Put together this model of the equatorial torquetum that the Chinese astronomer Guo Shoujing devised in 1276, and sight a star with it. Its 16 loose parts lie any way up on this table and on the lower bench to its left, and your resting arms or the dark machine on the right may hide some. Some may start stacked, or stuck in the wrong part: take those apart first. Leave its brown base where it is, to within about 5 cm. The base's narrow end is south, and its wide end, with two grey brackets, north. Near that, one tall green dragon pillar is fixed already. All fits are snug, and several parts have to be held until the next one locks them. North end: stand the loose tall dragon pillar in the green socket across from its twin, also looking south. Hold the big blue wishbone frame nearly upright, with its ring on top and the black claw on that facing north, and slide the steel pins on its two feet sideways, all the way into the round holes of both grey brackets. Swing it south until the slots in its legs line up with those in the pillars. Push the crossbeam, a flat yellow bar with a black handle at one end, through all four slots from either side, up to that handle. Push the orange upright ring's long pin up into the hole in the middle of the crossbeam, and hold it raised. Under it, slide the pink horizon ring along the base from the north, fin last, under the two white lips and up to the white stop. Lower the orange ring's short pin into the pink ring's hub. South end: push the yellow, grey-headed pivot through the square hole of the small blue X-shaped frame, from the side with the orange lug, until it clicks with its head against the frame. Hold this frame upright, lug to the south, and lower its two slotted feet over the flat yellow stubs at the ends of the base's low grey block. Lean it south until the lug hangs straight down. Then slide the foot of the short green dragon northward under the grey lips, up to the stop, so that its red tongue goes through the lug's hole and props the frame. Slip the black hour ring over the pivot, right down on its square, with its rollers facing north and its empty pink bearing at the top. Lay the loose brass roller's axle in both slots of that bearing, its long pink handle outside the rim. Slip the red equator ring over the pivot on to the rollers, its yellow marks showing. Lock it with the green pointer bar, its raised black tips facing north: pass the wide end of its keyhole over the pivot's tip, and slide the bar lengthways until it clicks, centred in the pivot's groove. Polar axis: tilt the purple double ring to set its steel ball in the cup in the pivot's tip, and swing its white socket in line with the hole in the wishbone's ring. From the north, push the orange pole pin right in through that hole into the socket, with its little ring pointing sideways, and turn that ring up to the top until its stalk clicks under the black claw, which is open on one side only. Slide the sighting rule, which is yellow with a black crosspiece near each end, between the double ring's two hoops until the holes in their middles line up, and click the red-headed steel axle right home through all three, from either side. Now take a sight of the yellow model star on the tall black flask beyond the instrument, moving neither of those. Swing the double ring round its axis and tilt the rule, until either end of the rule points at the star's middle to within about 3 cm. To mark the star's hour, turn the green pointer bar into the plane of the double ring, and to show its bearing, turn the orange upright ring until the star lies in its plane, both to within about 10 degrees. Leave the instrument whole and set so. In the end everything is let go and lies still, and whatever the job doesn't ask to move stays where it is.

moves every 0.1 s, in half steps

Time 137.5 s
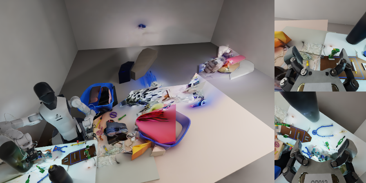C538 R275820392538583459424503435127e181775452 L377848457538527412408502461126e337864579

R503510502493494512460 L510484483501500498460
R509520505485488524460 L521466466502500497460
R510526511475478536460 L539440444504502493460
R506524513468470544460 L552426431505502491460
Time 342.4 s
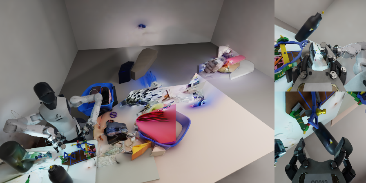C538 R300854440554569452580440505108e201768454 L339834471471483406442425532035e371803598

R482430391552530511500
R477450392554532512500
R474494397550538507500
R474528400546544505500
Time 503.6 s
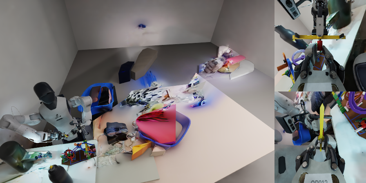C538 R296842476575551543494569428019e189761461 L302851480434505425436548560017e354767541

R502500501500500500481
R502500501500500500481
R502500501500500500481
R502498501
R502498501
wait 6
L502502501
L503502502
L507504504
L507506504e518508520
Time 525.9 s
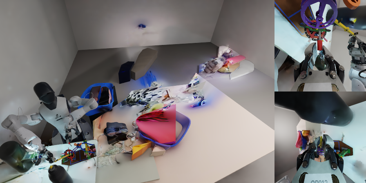C538 R302835401573555461436576488007e200761461 L306851459506570429501429430017e367786550

hold
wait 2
R496502502501500503493
R495502504500500504493
R496500507
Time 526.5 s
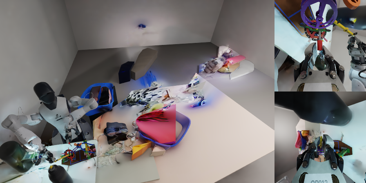C538 R302836402572557461435575489007e200760461 L306851459506570429501429430017e367786550

R496498510
R498498508
R496498507
R496500507
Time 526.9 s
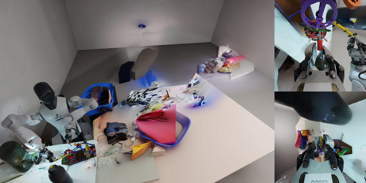C538 R301836403572557461435575488007e199760461 L306851459506570429501429430017e367786550

R496500507
R499500502500498500493
R501500498502496501493
R503502495
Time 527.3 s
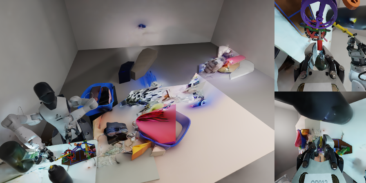C538 R301836404573557462435575488007e199760462 L306851459506570429501429430017e367786550

R504506493503498502493
R505508496504496500493
R505504496503496499493
R505504496502496501493
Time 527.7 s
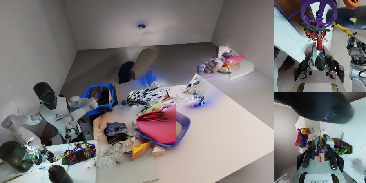C538 R302837403573558465435575488007e200761460 L306851459506570429501429430017e367786550

R505504496503496502493
R504502498
hold
hold
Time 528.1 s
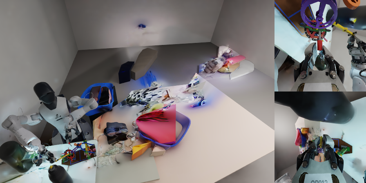C538 R303837402574559467435575488007e201762459 L306851459506570429501429430017e367786550

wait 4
R506506494504494500493
R513510489507490500493
R515512483509490501493
R516514486509490501493
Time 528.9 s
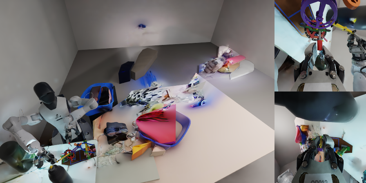C538 R305839401575561474435575488007e202764457 L306851459506570429501429430017e367786550

R516512486509490501493
R513514489509490501493
R510510499504496500493
R508510510
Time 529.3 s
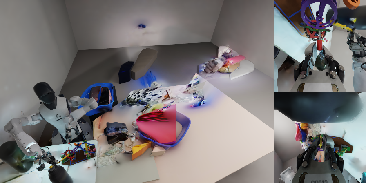C538 R308841399576562482435575488007e206768455 L306851459506570429501429430017e367786550

R509508520
R509508520
R507508519
R507506519
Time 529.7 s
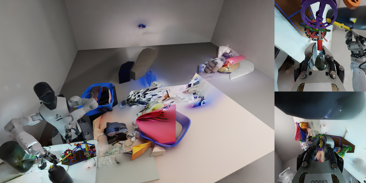C538 R309843403576563482435575488007e206768455 L306851459506570429501429430017e367786550

R506506518
R507504516
R506502513
R505500510
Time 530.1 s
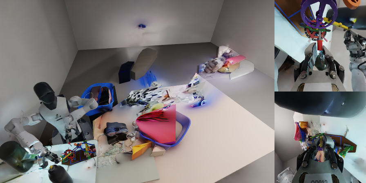C538 R310845406576563482435575488007e207767455 L306851459506570429501429430017e367786550

R503500507
R501500505
R502500508
R503500507
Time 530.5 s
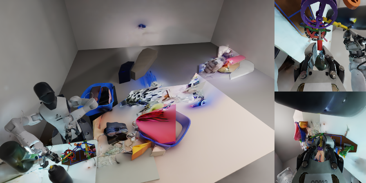C538 R311845407576563482435575488007e207767455 L306851459506570429501429430017e367786550

R505500508
R502500504
hold
hold
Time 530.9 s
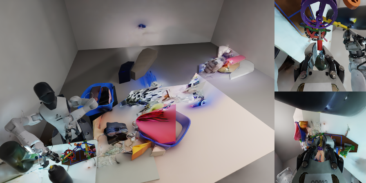C538 R311845408576563482435575488007e207767455 L306851459506570429501429430017e367786550

hold
R503502507
R506506513
R510508518502498501493
R510510518
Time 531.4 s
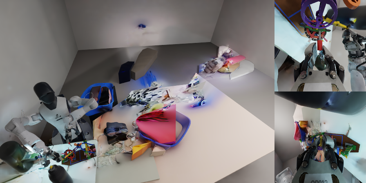C538 R312846410576563482435575488007e208767456 L306851459506570429501429430017e367786550

R508510517
R508512517502498501493
R508510517
R505508515
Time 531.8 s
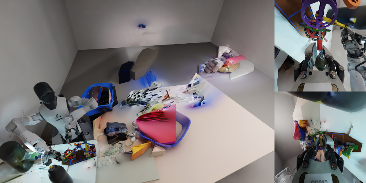C538 R314848413576563484435575488007e209767456 L306851459506570429501429430017e367786550

R505506515
R505506515
R506506513
R506506513
